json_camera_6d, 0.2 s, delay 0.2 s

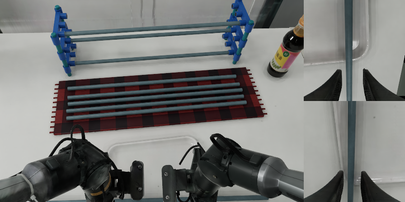R 103 218 627, -5 54 84, -4 -84 54, 23. L -105 228 616, 0 57 82, 2 82 -57, 30. Camera 717, 1 -54 -84
{"right": {"position": [0.103, 0.218, 0.627], "rotation": [-0.998, 0.001, -0.065, -0.036, -0.842, 0.539], "gripper": 0.023}, "left": {"position": [-0.105, 0.228, 0.616], "rotation": [1.000, -0.022, 0.010, 0.024, 0.824, -0.566], "gripper": 0.030}}

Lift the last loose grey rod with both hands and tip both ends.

{"right": {"position": [0.102, 0.220, 0.628], "rotation": [-0.998, -0.003, -0.064, -0.033, -0.841, 0.541], "gripper": 0.024}, "left": {"position": [-0.100, 0.222, 0.616], "rotation": [0.999, -0.039, -0.002, 0.031, 0.833, -0.552], "gripper": 0.028}}
